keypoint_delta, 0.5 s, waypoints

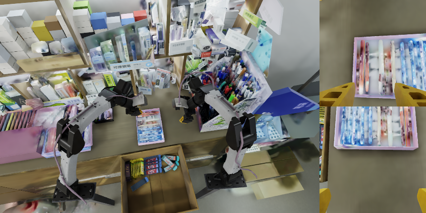R 108 823 503, -57 82 -2, -14 -8 99, 93. L -119 827 534, 58 79 18, 13 13 -98, 42. Camera 997, -1 83 55, 100 1 0

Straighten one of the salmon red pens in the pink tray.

R499500499503501497502500506 L530583547479509511484518469
